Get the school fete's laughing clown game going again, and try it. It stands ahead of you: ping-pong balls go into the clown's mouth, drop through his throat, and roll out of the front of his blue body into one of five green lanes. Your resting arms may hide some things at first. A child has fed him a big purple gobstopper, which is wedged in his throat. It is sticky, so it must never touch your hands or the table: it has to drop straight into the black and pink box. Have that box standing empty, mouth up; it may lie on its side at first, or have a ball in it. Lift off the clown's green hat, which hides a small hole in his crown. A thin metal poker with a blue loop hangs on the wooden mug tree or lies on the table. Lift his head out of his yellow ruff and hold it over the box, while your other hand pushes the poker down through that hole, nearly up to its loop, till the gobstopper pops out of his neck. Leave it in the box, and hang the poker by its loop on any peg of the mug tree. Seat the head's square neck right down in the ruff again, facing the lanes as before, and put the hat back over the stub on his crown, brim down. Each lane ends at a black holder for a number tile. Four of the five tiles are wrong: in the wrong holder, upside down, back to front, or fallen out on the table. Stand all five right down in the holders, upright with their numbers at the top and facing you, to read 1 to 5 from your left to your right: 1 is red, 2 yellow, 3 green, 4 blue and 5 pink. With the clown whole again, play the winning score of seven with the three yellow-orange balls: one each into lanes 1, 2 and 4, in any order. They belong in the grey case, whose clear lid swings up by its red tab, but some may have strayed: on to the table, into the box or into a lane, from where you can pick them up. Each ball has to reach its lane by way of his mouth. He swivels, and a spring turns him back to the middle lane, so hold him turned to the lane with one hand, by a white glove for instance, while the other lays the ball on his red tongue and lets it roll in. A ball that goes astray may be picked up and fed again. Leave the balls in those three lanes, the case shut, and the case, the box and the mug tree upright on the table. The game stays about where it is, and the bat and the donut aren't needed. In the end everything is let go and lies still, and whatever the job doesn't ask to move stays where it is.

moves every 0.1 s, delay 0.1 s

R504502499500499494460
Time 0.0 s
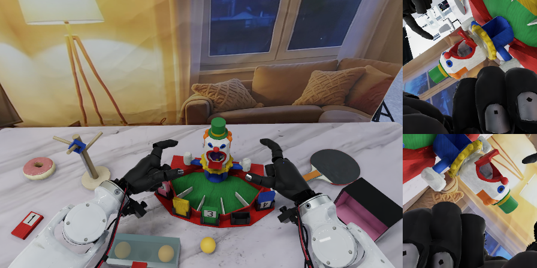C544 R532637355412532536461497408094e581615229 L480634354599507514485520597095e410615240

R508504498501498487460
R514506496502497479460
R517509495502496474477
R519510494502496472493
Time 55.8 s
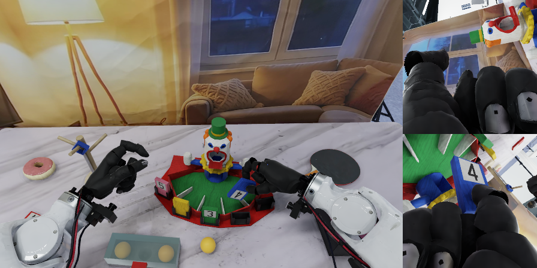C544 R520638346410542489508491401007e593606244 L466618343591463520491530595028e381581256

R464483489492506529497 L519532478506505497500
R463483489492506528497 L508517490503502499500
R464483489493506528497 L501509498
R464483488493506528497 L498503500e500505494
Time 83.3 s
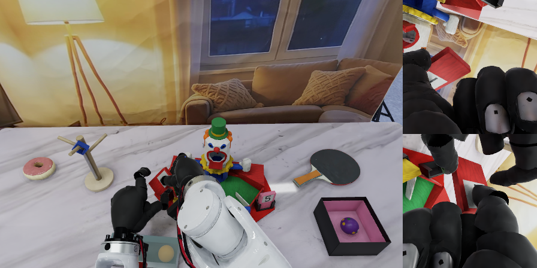C544 R475632347416547526451453427008e550621242 L465639344559531575437460566056e429619213

R499498500
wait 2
R502504509501500498496 L496493492
R504510517501499495496 L492486484
R498509521504495484496 L474487481
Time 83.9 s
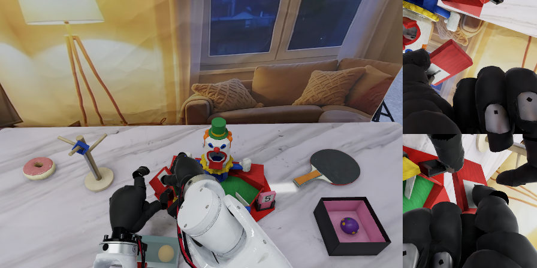C544 R475633349417549526450455426008e550620247 L464636341559530575437459566056e426618210

R490503521507492475496 L459489482
R484499522508490471496 L447495489
R483499522508489470496 L444500495
R485518521508490472496e484483532 L454503498
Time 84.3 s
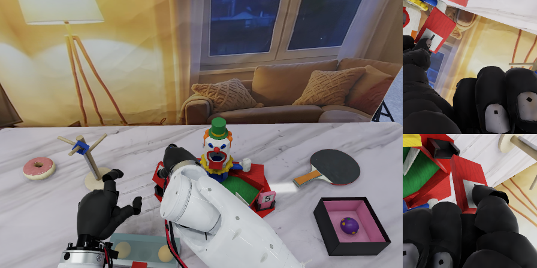C544 R470636357438576522448482417008e550615261 L445632337560529575437460566056e418613204

R487537519507492475496e475490516 L465503499
R491545507501496486496 L482504499
R497534504501498493496 L493503499
R501517502 L500503499
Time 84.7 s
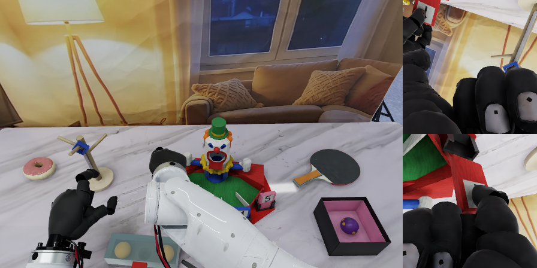C544 R467648363456586524452500412008e544611268 L437632337559530575437459566056e413611203

R500508499 L500503499
L500503499
L500503499
L500502499
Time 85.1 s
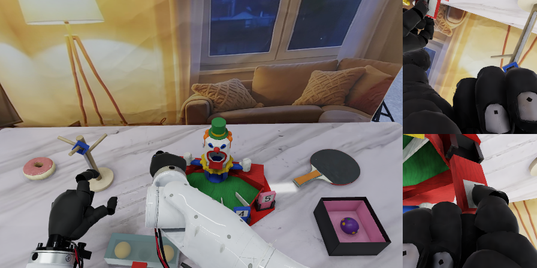C544 R467650362456587524453500412008e543611267 L437632337559530575437459566056e413611203

hold
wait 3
R499502499501500500496
R498504498503500499496
R498505497
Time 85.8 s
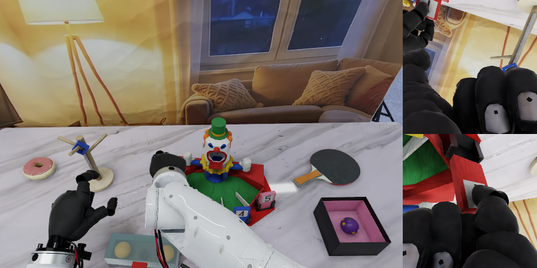C544 R466651363457586526452503412008e543611267 L437633337559530575437459566056e413611203

R499504498
R500502500
R500503500e495503493
R500505500e493504492
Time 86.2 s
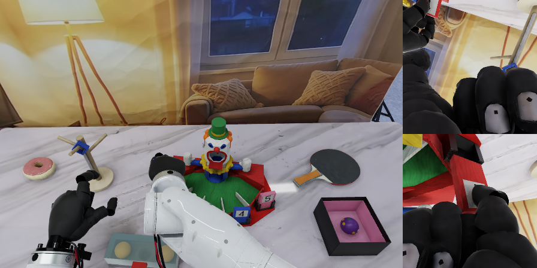C544 R466652362458587527453505412008e542612266 L437633337559530575437459566056e413611203

R501509499
R502509500
R502510499
R500500500500500500497
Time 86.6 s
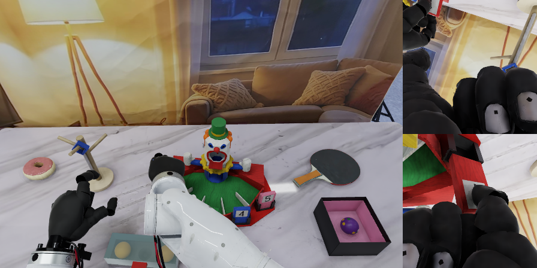C544 R465652363457586528453505412008e540613264 L437633337559530575437459566056e413611203

R500500500
hold
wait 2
R500497500
R500494500
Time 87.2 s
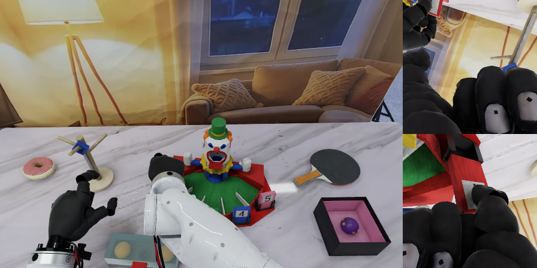C544 R465653363457586527453504412008e540613264 L437633337559530575437459566056e413611203

R500494500
R500496501
R501498501
R501498502
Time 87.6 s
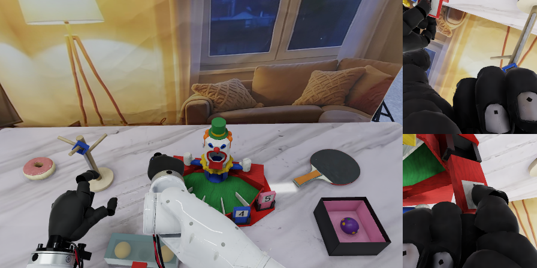C544 R465652362457586527453504412008e541612264 L437633337559530575437459566056e413611203

R501498502
R501498501
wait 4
R501500499501503502497
R503501498502506503497
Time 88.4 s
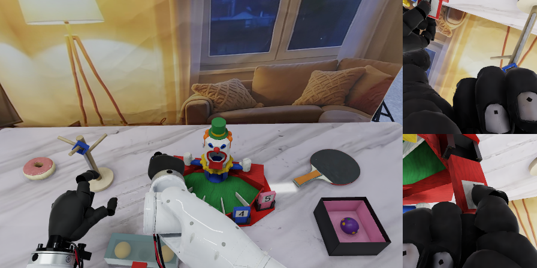C544 R466651363457585529451505413008e540613264 L437633337559530575437459566056e413611203

R501503496500504502497
R499504497
R499504499e494503493
R499504499e493503492
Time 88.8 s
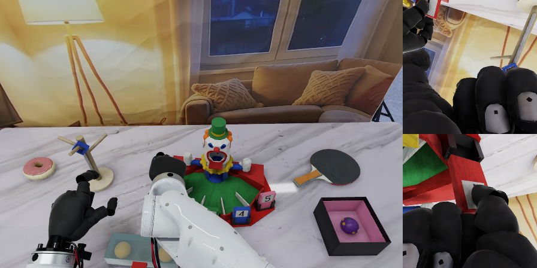C544 R466651363457585532449506414008e539613262 L437633337559530575437459566056e413611203

R499509497
R500510498
R500510499
R500509499
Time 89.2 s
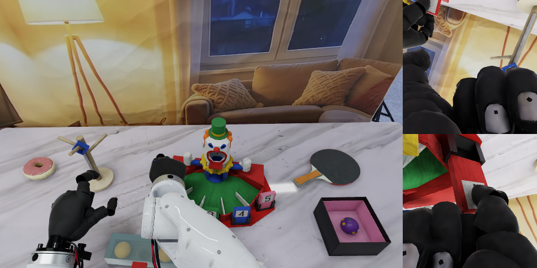C544 R466653362456584531448504414008e537614260 L437633337559530575437459566056e413611203

R501510499
R500510499
R500510499
R500510499
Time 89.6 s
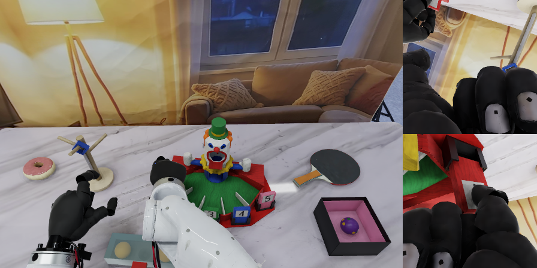C544 R466656362456585531448504414008e536614260 L437633337559530575437459566056e413611203

R500510499
R500510499
R500510499
R500508499
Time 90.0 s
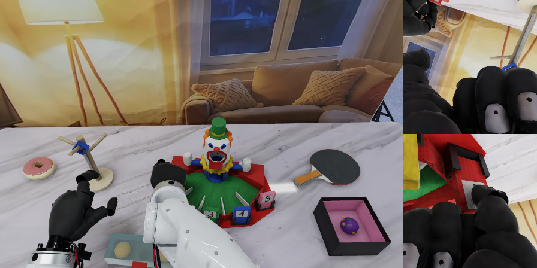C544 R466660363456585531448504414008e535614260 L437633337559530575437459566056e413611203

R501505499
R500502499
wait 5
R500501499500500501525
R500501500500500500525
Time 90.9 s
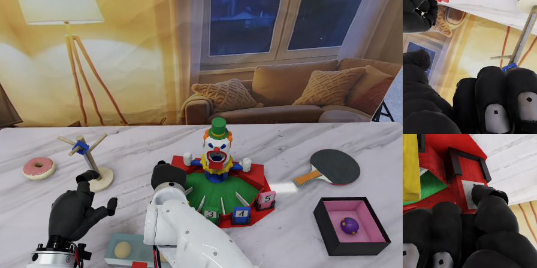C544 R466661362456584531448504415011e535614259 L437633337559530575437459566056e413611203

R500501500500500500513
hold
hold
hold
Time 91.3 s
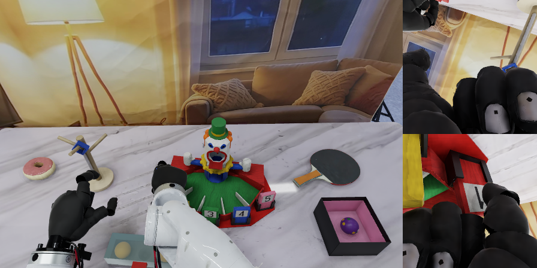C544 R466661362456585530448504415024e536614259 L437633337559530575437459566056e413611203

hold
R501489499
R503479498
R511472488498496496500
R518472479495492491500
R523480474494488487500
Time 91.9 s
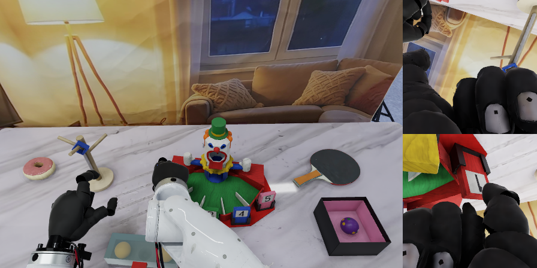C544 R471653357460589523452502412024e544615260 L437633337559530575437459566056e413611203

R524489471493486485500e540496508
R521495476494489487500e527497503
R514497482495492491500
R507498491497496495500
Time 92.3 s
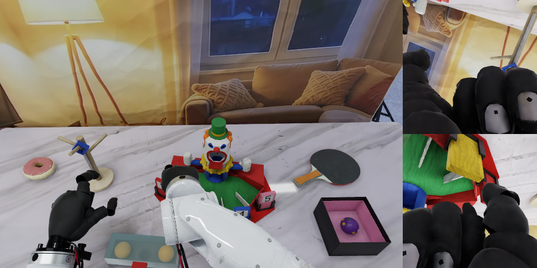C544 R479651347474596509467500405024e557614263 L437633337559530575437459566056e413611203

R503498499
hold
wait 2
R502513499
R504526499
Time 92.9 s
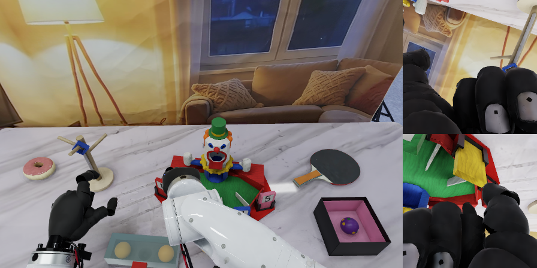C544 R479651347475596509468501405024e558613263 L437633337559530575437459566056e413611203

R505532496
R504528497
R502516498e495506489
R501507498e496504492
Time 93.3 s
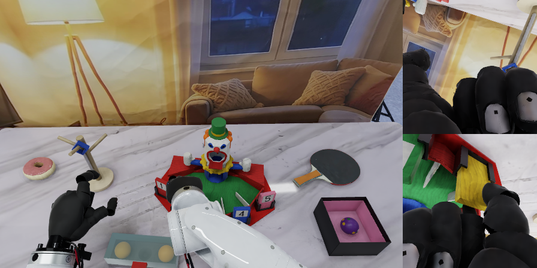C544 R481660347476597509469501405024e557615260 L437633337559530575437459566056e413611203

R500502498
R500502499
hold
hold
